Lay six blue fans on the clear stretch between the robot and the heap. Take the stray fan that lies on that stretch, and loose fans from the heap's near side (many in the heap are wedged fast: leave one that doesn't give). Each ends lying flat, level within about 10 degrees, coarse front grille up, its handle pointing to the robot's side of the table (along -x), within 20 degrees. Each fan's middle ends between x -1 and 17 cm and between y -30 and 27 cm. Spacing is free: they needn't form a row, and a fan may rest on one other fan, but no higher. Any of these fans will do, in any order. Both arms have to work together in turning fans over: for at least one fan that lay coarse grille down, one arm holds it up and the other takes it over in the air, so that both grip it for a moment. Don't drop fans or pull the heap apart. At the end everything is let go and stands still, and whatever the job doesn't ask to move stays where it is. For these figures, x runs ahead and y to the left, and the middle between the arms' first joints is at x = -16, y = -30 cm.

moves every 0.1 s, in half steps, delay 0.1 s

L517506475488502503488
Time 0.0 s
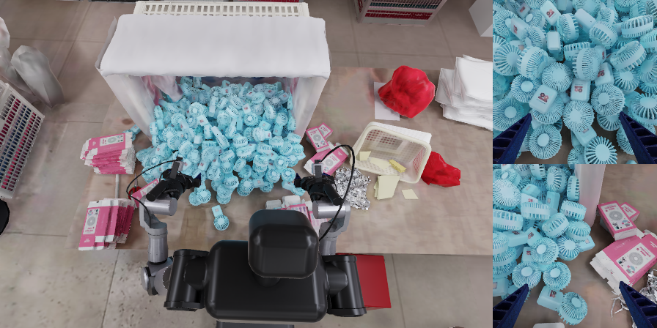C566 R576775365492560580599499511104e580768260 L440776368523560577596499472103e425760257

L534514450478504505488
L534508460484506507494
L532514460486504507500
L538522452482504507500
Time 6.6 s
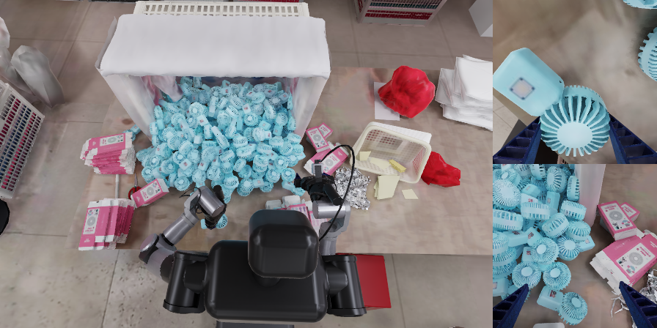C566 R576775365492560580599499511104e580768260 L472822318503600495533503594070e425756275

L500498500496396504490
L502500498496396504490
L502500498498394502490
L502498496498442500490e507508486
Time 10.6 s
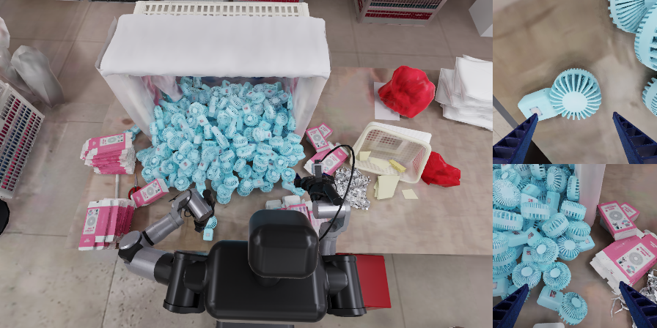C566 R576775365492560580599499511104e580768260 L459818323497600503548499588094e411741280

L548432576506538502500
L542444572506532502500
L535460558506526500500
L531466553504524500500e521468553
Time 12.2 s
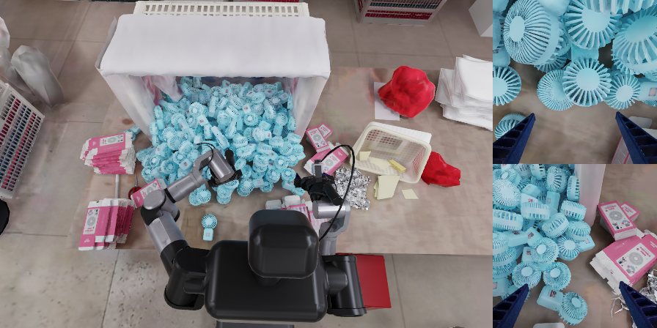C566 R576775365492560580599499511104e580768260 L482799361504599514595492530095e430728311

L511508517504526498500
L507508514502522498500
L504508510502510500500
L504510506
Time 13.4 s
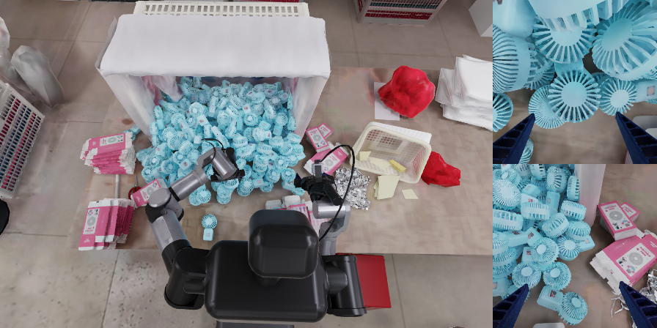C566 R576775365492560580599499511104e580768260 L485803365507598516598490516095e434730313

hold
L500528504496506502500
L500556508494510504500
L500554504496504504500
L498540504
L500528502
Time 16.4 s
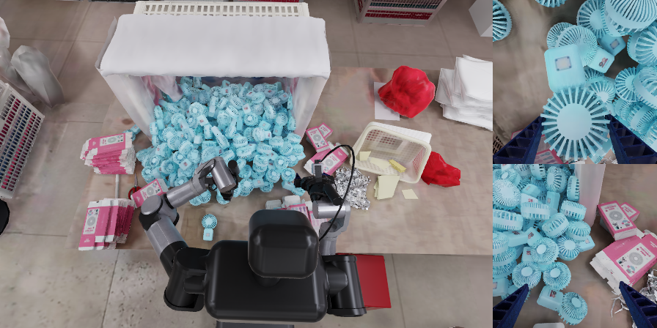C566 R576775365492560580599499511104e580768260 L488792349506599513496487599071e427733307

L502498500495404486490
L504496502495406484490e502508496
L502496502495406484490e500504498
L500496502498448494490
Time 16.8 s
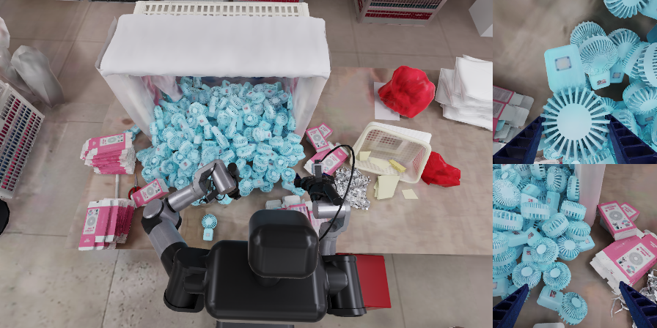C566 R576775365492560580599499511104e580768260 L488792349507599513435494576071e428737305

L504498500500492498490
L502498504
L502496504
L500496504
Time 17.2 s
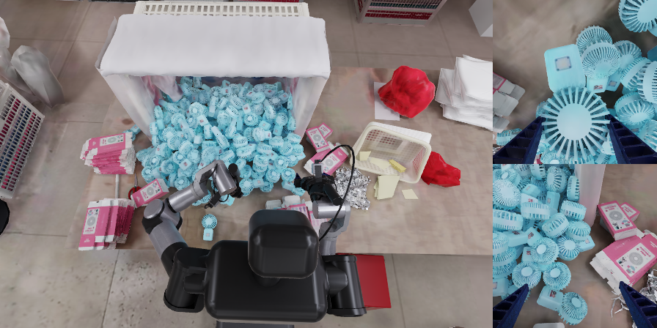C566 R576775365492560580599499511104e580768260 L489792349507599513426496567071e429737305

L500496504
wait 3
L473506485492492506490
L449514473483484513490
L455514476485488511490
L455516476486490509490e474468501
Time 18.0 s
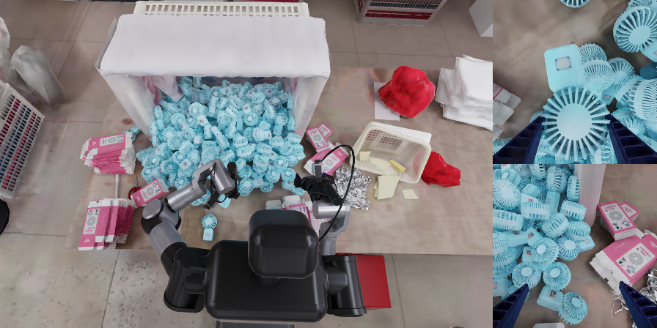C566 R576775365492560580599499511104e580768260 L483793346501600507422497563071e427736305

L444520469482486509490e464462500
L434522469483486511490
L463514480490492506490
L461518478488492507490
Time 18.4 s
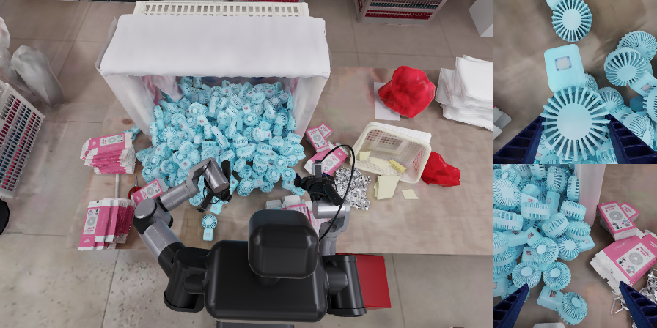C566 R576775365492560580599499511104e580768260 L471797341495600495417498555071e421730304

L448522469484488509490e476470495
L434528463481486511490e470464495
L459516482488494507490
L465518480488492505490
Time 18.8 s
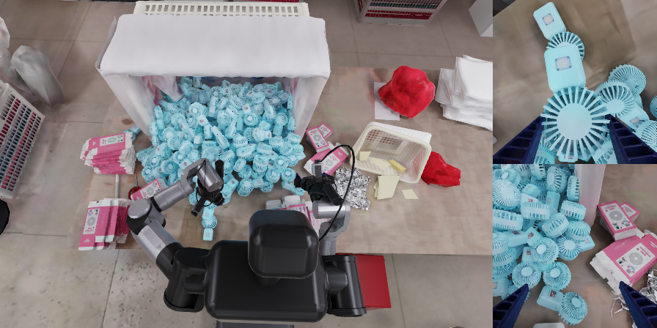C566 R576775365492560580599499511104e580768260 L461801335490598484413499549071e417727302

L453526472484488507490
L438532465480486509490e484482493
L461522476486492505490e488476501
L459522482488492507490
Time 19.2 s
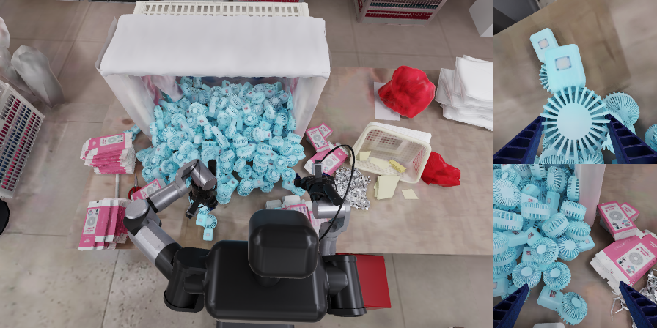C566 R576775365492560580599499511104e580768260 L452806330488596473409501543071e415726301

L455532474484488505490
L442538467480486507490
L463524476486492505490
L469530478486492505490e504498506
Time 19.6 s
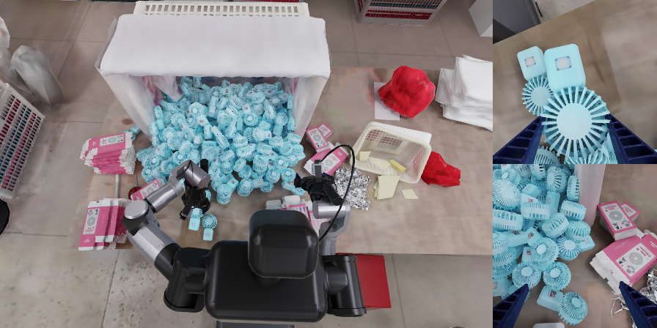C566 R576775365492560580599499511104e580768260 L443811326487592463407501536071e415726301

L463544474482488505490e512506509
L449550473480486507490
L471530483486492503490
L477536483488492503490
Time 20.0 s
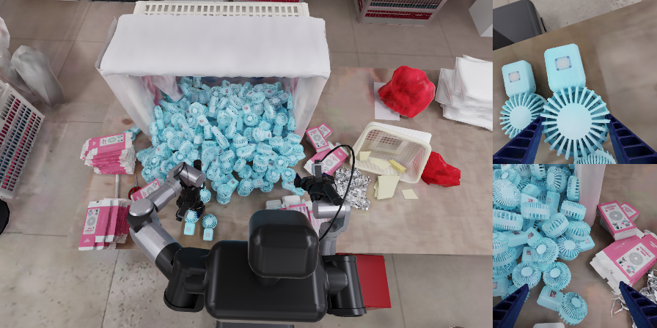C566 R576775365492560580599499511104e580768260 L436819321488587452404503529071e418729302

L475554483486492503490
L475546483488492505490
L483534489496496504490
L490532495
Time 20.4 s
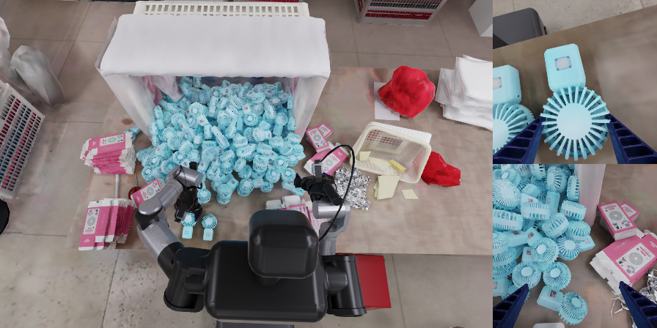C566 R576775365492560580599499511104e580768260 L432828320489584446403503525071e423733303

L496526492
L496518494
L498510496498500500514
L498506494498500500514
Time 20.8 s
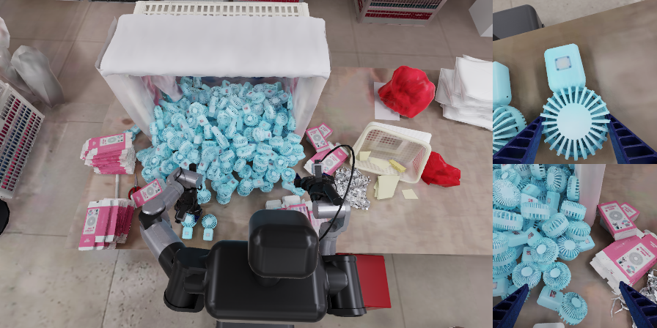C566 R576775365492560580599499511104e580768260 L432832319489583446403503525072e424735303

L498502496498500500511
L500502496
L500502496
L500500496e498492504
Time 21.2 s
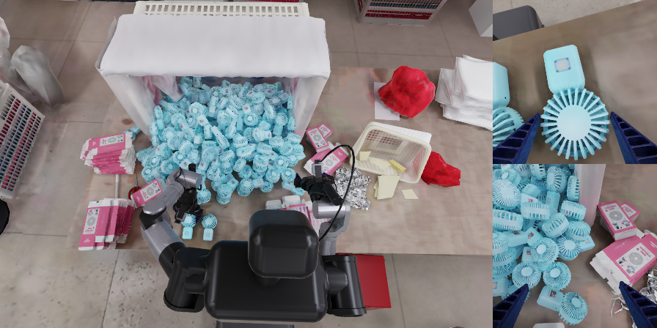C566 R576775365492560580599499511104e580768260 L431832319489583446403503525083e425735303

Le498492504
L503468522
L516440539
L535420560510500500508
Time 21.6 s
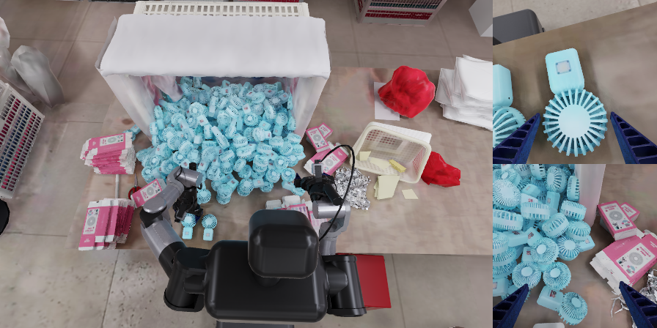C566 R576775365492560580599499511104e580768260 L433826322488583445403503525083e424732305

L545416562518500499508
L559418563522504499505
L567424563524506499500
L565444553520506499500
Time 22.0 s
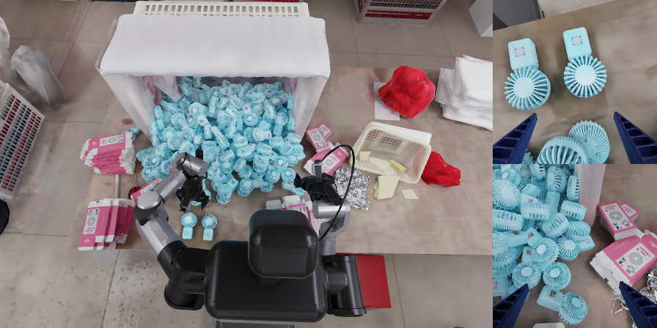C566 R576775365492560580599499511104e580768260 L442811334487589456403499525091e423724308

L554460541516504499500
L554468535514504499500e515466521
L537476524510502500500e511466517
L537486524510502502500
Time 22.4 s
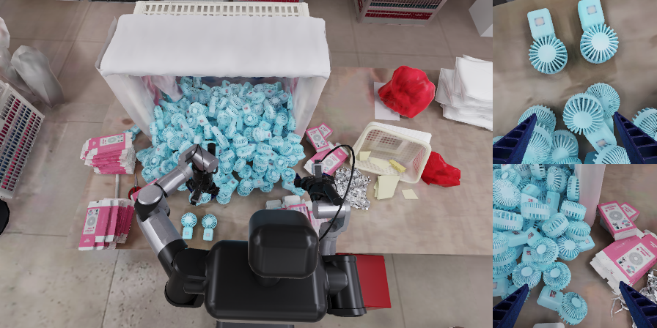C566 R576775365492560580599499511104e580768260 L454802344487594469404495527091e426719313

L550492530512502501500
L564490535514504499500
L541494522510502500500
L541508520510504500500
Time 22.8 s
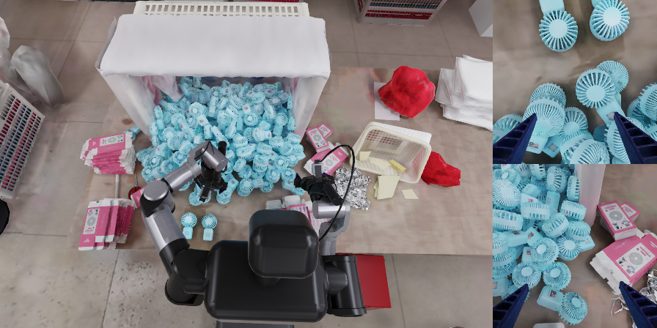C566 R576775365492560580599499511104e580768260 L462800350486596477404492527091e431717316

L551520527512502501500
L559522527512502501500
L537516518508502502500
L520526509506502500500
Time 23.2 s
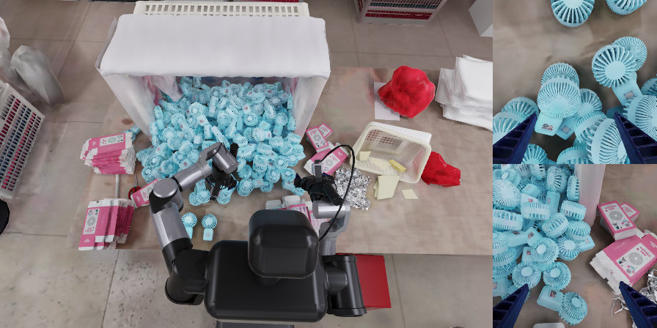C566 R576775365492560580599499511104e580768260 L473804356485598487405489528091e438720318

L512534507
L512534499502500500500
L508528500
L506524498
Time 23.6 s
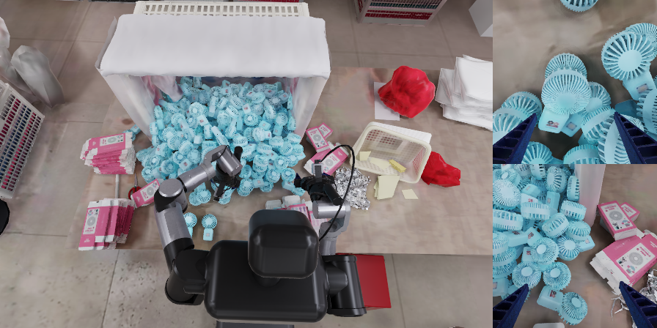C566 R576775365492560580599499511104e580768260 L476809358485598490405488528091e441722319

L506520498500500502500
L504516498
L504516498
L500514498500500500500
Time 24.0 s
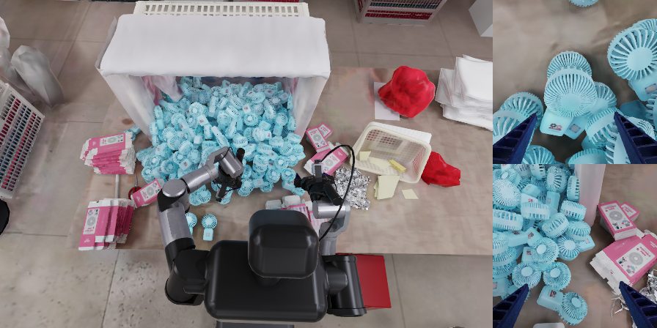C566 R576775365492560580599499511104e580768260 L477812358484598491405487528091e443723319

L502514498
L504514498500502500500
L502510496
L498506494
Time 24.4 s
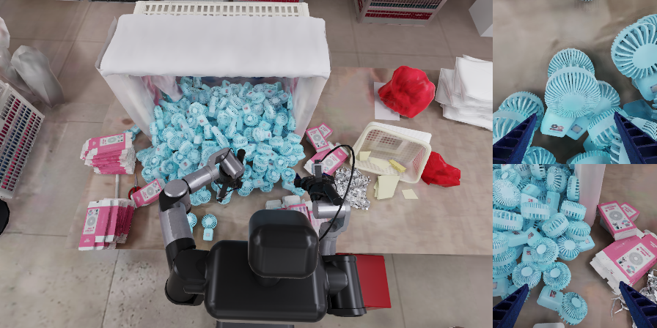C566 R576775365492560580599499511104e580768260 L478814359484598492405487528091e444724319

L498504496
L500504496
L500504496
L500502496
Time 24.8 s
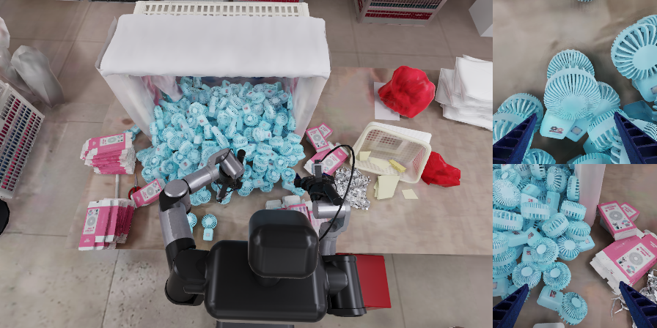C566 R576775365492560580599499511104e580768260 L478814359484598492405487528091e444724318

hold
hold
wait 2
L496526494
L492552490498502500500
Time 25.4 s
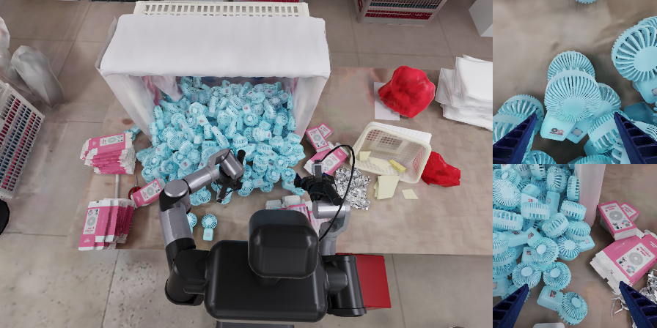C566 R576775365492560580599499511104e580768260 L478816359485599492405488528091e444725318

L487556487
L490542493
L492528496
L494522496
